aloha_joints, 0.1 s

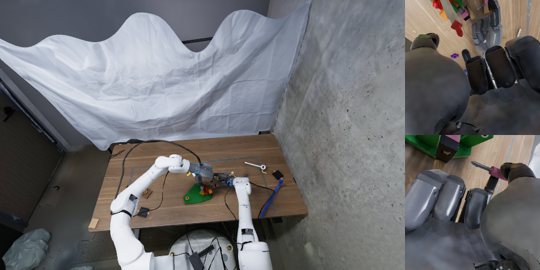R joints -43 -4 5 -104 -11 -72 38, 586 -112 114, 9 98 -19, -34 21 92, 8, tips -63 -156 216, -64 -172 217, -31 -144 124, -10 -148 121, 4 -150 111. L joints -11 33 62 -91 25 -45 -41, 466 -65 241, 7 1 -100, 36 -93 2, 43, tips -55 135 228, -53 189 229, -23 143 133, -4 147 129, 11 154 118. Camera -90 -40 1311, 67 -1 -75, -6 -100 -3
[-0.187, 0.567, 1.088, -1.593, 0.430, -0.791, -0.711, 0.46, -0.055, 0.135, 0.228, -0.053, 0.189, 0.229, -0.023, 0.143, 0.133, -0.004, 0.147, 0.129, 0.011, 0.154, 0.118, -0.759, -0.074, 0.081, -1.820, -0.199, -1.260, 0.659, 0.08, -0.063, -0.156, 0.216, -0.064, -0.172, 0.217, -0.031, -0.144, 0.124, -0.010, -0.148, 0.121, 0.004, -0.150, 0.111]

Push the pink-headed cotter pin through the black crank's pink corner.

[-0.187, 0.567, 1.088, -1.593, 0.430, -0.791, -0.711, 0.48, -0.055, 0.135, 0.227, -0.053, 0.188, 0.228, -0.023, 0.143, 0.133, -0.004, 0.147, 0.129, 0.011, 0.155, 0.117, -0.775, -0.055, 0.086, -1.843, -0.200, -1.272, 0.649, 0.00, -0.063, -0.156, 0.216, -0.064, -0.172, 0.217, -0.031, -0.144, 0.124, -0.010, -0.148, 0.122, 0.004, -0.150, 0.111]
